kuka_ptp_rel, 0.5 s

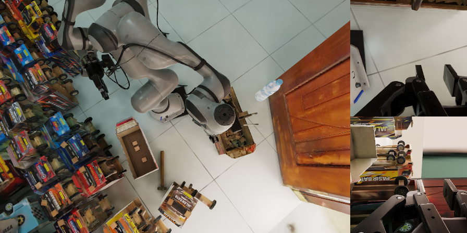R joints 27 -21 -10 -169 97 95 -58, 233 144 318, -14 99 5, 1 -5 100, 29. L joints 115 -46 10 -159 9 113 119, -182 446 280, -1 1 -100, -2 100 1, 30. Camera 13 528 1229, -7 -20 -98, -95 30 1

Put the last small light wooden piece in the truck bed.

R: GRIP(29.0)
L: PTP_REL {A1 12.92, A2 1.06, A3 11.35, A4 1.36, A5 8.03, A6 0.28, A7 18.90}
L: GRIP(30.2)
